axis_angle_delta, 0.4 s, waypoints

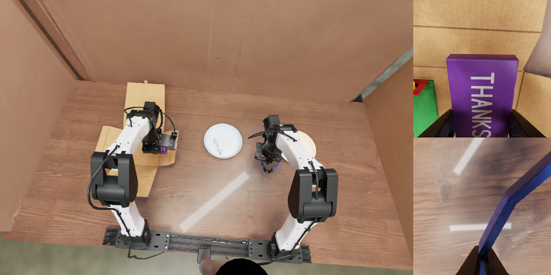R 351 -209 78, -2 -1 -100, -15 -99 1, 5. L 356 258 93, -1 0 -100, -100 -6 1, 40. Camera 17 28 932, 44 2 -90, 8 -100 2

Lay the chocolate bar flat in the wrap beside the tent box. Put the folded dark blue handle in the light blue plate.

right position: 5.1 12.7 1.0; rotation: 0.04 -0.15 0.99 9.8; gripper: 0.0
left position: 4.2 9.3 -1.0; rotation: -0.23 -0.26 -0.94 2.7; gripper: 2.9
